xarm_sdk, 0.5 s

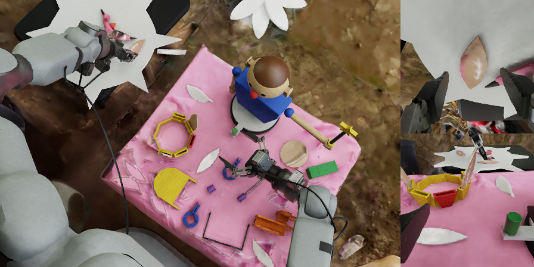R 435 116 83, 1 97 -26, 100 -1 0, 100. L 496 585 -9, 50 2 -87, -5 100 -1, 55. Camera 158 -1 1275, 20 16 -97, 64 -77 0
right.set_servo_cartesian([434.7, 116.0, 83.4, 179.3, -75.1, 90.4])
right.set_gripper_position(850)
left.set_servo_cartesian([496.1, 585.3, -9.2, -179.6, 29.8, -176.7])
left.set_gripper_position(467)

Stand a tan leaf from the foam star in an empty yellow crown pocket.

right.set_servo_cartesian([434.8, 115.8, 83.2, 179.3, -75.1, 90.4])
left.set_servo_cartesian([505.6, 586.3, -18.7, -179.8, 29.7, -176.6])
left.set_gripper_position(474)
